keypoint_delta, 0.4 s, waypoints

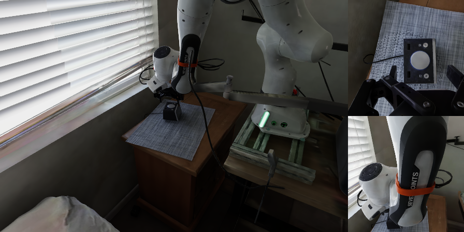R -20 580 988, 9 91 41, 98 0 -21, 86. Camera 685, 0 56 83, 100 0 0

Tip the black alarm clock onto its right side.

R499517510500501500501501500
